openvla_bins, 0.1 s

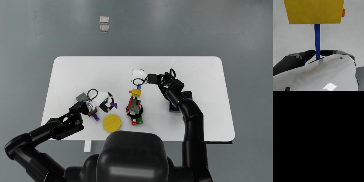R 19 -59 1213, 6 21 98, -97 -23 10, 7, tips -20 121 198, -21 156 219, -32 110 174, -53 115 167, -72 125 156. L -128 74 1078, 71 39 58, 16 -90 40, 12, tips 30 118 189, 33 168 199, 39 126 149, 60 131 142, 82 135 135. Camera 1221, -2 -40 -92

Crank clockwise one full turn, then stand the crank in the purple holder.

128 128 128 128 128 128 0 128 128 128 128 128 128 128 128 128 128 128 128 128 128 128 124 130 129 128 127 125 0 128 128 128 128 128 128 128 128 128 128 128 128 128 128 128
